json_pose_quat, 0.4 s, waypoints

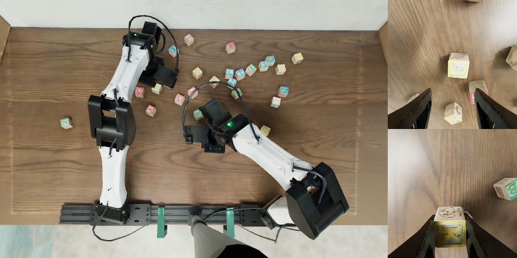R 246 -32 81, 10 28 -95, 99 -4 9, 30. L 479 161 79, 9 1 -100, -94 34 -8, 49. Camera 29 18 909, 30 -1 -95, 1 -100 1
{"right": {"position": [0.246, -0.032, 0.081], "rotation": [0.066, -0.707, -0.691, -0.136], "gripper": 0.030}, "left": {"position": [0.479, 0.161, 0.079], "rotation": [0.042, -0.575, 0.817, -0.021], "gripper": 0.049}}

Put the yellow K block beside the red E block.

{"right": {"position": [0.240, -0.026, 0.069], "rotation": [0.078, -0.692, -0.707, -0.122], "gripper": 0.018}, "left": {"position": [0.477, 0.157, 0.062], "rotation": [0.019, -0.558, 0.829, -0.018], "gripper": 0.050}}
